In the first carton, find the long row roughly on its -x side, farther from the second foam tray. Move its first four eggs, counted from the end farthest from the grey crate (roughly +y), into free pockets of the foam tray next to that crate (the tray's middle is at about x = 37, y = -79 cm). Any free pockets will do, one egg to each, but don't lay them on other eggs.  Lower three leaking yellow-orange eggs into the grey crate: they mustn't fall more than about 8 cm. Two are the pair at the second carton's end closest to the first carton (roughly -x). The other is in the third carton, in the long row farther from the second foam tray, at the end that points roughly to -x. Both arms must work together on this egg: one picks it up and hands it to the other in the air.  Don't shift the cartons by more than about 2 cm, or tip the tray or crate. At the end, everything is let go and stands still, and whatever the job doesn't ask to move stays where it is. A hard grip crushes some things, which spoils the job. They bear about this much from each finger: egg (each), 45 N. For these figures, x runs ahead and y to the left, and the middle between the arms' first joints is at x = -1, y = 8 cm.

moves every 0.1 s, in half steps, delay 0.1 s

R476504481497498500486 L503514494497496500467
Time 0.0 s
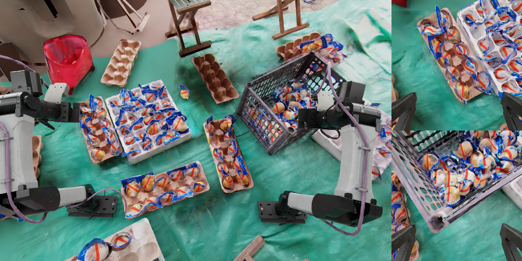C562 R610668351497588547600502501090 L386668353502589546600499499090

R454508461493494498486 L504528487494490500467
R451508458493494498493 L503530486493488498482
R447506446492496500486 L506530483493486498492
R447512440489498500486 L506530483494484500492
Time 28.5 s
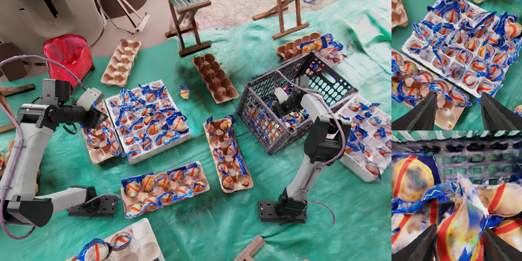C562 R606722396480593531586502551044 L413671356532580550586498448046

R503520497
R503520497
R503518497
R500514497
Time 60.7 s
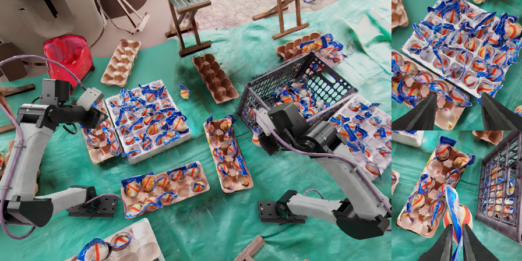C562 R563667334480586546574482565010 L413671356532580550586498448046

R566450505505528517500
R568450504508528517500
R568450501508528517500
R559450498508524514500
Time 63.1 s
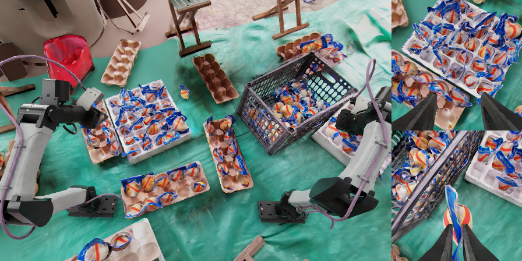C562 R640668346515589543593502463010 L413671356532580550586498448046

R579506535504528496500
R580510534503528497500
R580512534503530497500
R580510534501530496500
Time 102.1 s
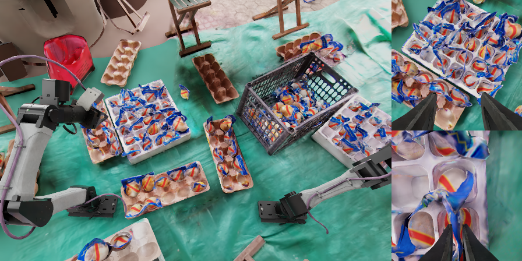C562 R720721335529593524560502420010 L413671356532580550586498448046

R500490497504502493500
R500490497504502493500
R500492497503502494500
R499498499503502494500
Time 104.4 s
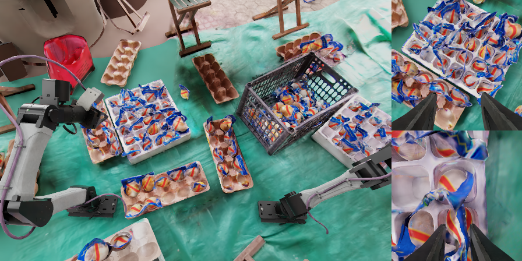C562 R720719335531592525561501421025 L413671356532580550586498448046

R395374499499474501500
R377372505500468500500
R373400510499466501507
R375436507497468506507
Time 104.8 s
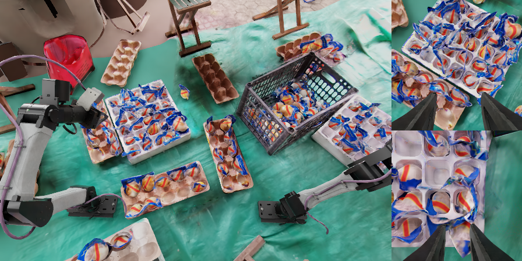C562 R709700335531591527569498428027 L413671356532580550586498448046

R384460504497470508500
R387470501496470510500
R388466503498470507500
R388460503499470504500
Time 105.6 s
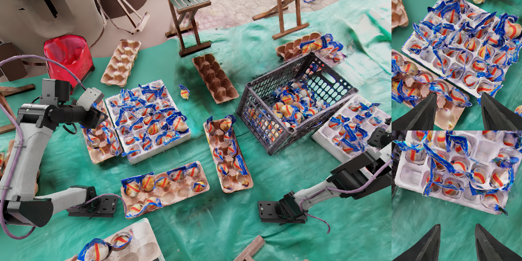C562 R683688336523592530585496448036 L413671356532580550586498448046

R385476500498470507500
R383478497497472506500
R381480496497472506506
R383478494499470504506
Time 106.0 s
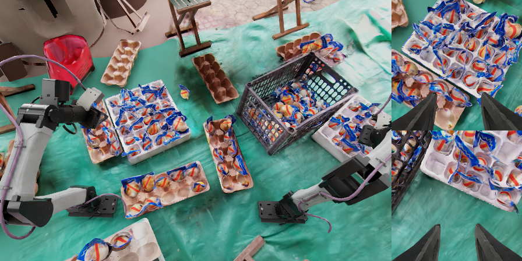C562 R667682338518593532593495463038 L413671356532580550586498448046

R386482491497472506500
R387486490497472506500
R387488490497472506500
R387490487496472504500
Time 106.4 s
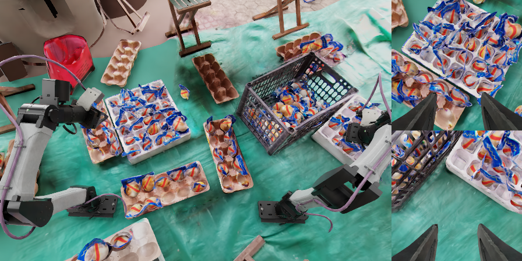C562 R654679339515593534597494475042 L413671356532580550586498448046

R387490484496472504500
R390492482496472504500
R393496479494472503500
R394498477494474503506
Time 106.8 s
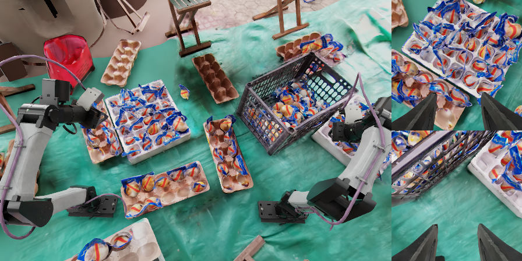C562 R636675340509593537600493494042 L413671356532580550586498448046

R396502476494474503506
R400502475494476503500
R401504473494478503500
R404506473494478503500
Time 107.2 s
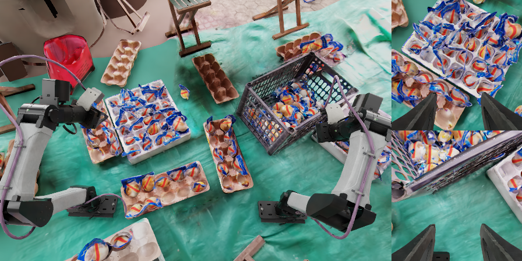C562 R622673340504593538599492510047 L413671356532580550586498448046

R406508472493480501500
R407510470494480500500
R410512470496480501500
R414514469497480500500
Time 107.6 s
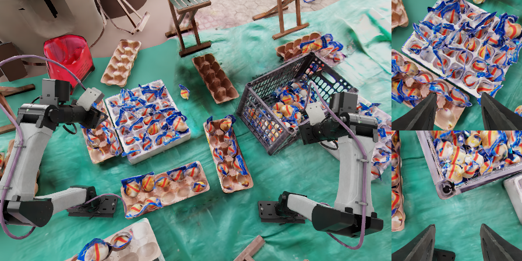C562 R604672339497593537595491530047 L413671356532580550586498448046

R417516469497480500500
R418518471499480499500
R421520473499482499500
R423520475501482499500
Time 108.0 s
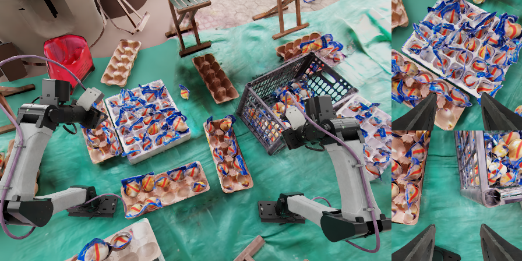C562 R589674336491593535588491547047 L413671356532580550586498448046

R424520476504482501500
R425522478507482502500
R427522476507484502500
R424520476507484502500
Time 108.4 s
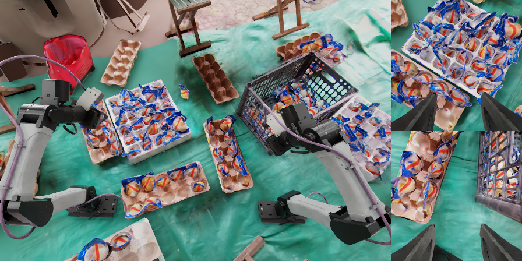C562 R574677333486593533579490561047 L413671356532580550586498448046

R425520478507484504500
R425524478506484503500
R425528478506484503500
R424530476504484501500
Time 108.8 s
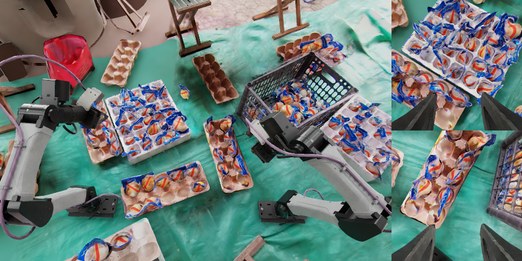C562 R563679329481592534570489571047 L413671356532580550586498448046

R424528476504484504500
R423528475504484504500
R423528475506484506500
R423528472506484506500
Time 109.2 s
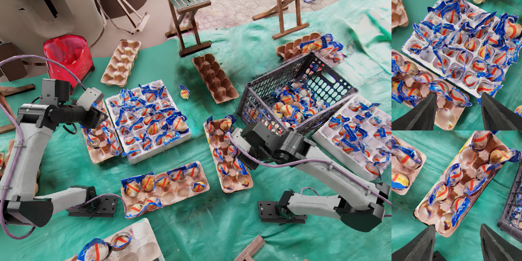C562 R547683323475592531558488581047 L413671356532580550586498448046

R423528472506484506500
R423528472504482504500
R421528471503482506500
R421528471503482506500
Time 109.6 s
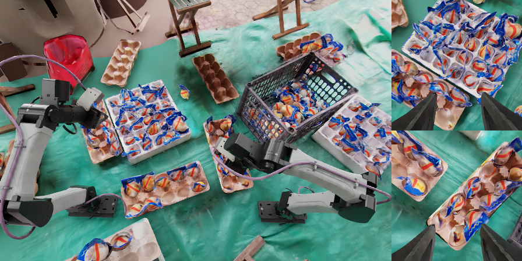C562 R534687318471591529546487588047 L413671356532580550586498448046

R420526469504482507500
R418524468504480507500
R417522466504480510500
R418518468504480510500
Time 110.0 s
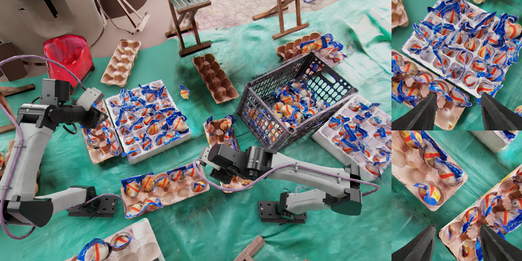C562 R523692313467591525536487592047 L413671356532580550586498448046

R414514466506478511500
R410510465504476513500
R409508463504476513500
R409508461501476513500
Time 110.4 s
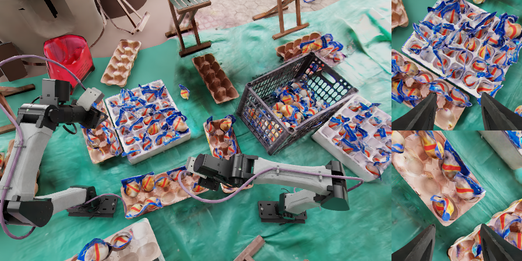C562 R510698307463590522524486596047 L413671356532580550586498448046

R409510458501474513500
R410510456500474511500
R412512455500474511500
R412510452500474511500
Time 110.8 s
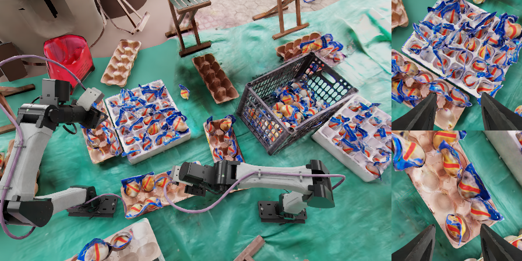C562 R498701303459589519514486598047 L413671356532580550586498448046

R413512451498472510500
R412512449498472510500
R413512451497472511500
R420512452498474510500
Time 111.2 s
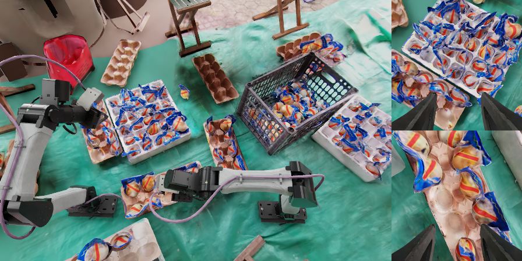C562 R485705297456589514502486599047 L413671356532580550586498448046

R441506460497480508500
R448504464497482508500
R457502467497484508500
R457502470498486507500
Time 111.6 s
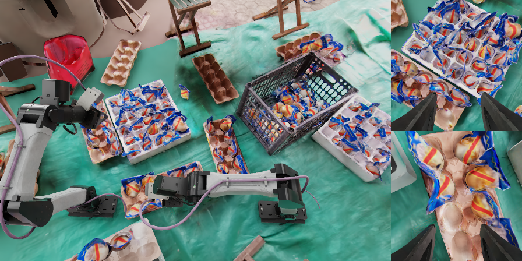C562 R474708291452587508491486599047 L413671356532580550586498448046

R462504470497486506500
R468502473497488506500
R473502476496490504500
R476500478496490504500
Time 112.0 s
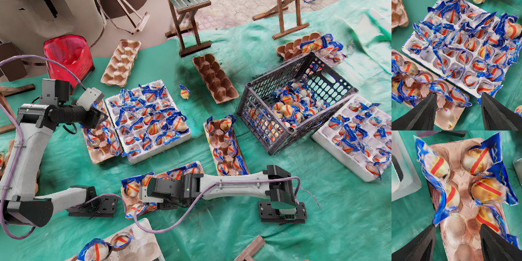C562 R469709289451587506487486598047 L413671356532580550586498448046

R476500476497490503500
R479502476497492503500
R482502476497492503500
R488504479497494503500
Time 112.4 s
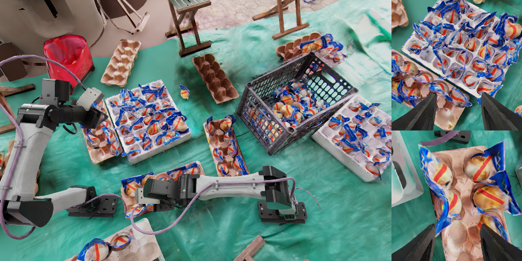C562 R466709288450586504484486598047 L413671356532580550586498448046

R492502483497494503500
R492498486
R493498487
R493498487
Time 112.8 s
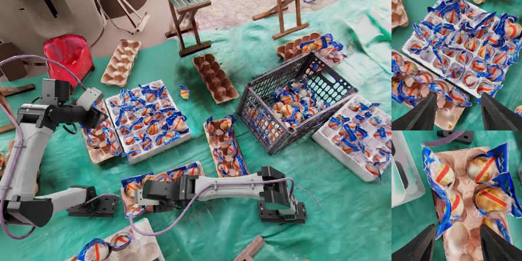C562 R465710287450586504483486597047 L413671356532580550586498448046

R493498487
R494498489
R496500490
R497500494
